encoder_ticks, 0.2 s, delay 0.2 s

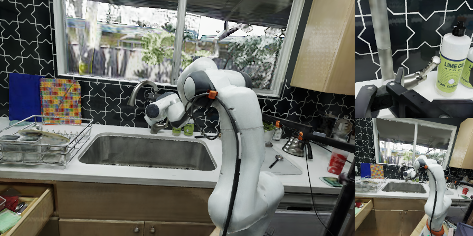R joints -15 19 -12 -104 -108 148 -54, 683 -409 188, 49 -83 -26, -86 -51 0, 87. Camera -100 486 513, 58 -76 -28, -77 -63 11
1880,2267,1910,870,816,3735,1434,87

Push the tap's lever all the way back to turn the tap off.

1880,2274,1910,877,818,3736,1432,88
